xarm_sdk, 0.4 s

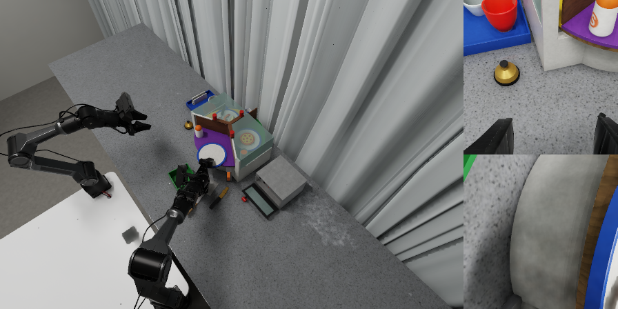R 389 -30 76, 70 43 -57, 48 30 82, 93. L 294 243 208, 78 -20 -59, -25 -97 -1, 49. Camera 111 -516 1065, 34 41 -84, 77 -64 0
right.set_servo_cartesian([388.7, -30.0, 76.3, 124.7, 0.0, 121.9])
right.set_gripper_position(788)
left.set_servo_cartesian([293.7, 243.3, 208.4, -179.5, -53.5, -15.1])
left.set_gripper_position(414)

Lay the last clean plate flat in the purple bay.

right.set_servo_cartesian([386.9, -31.0, 53.7, 124.6, -0.4, 121.9])
right.set_gripper_position(798)
left.set_servo_cartesian([293.6, 243.1, 208.4, -179.6, -53.5, -15.0])
left.set_gripper_position(428)
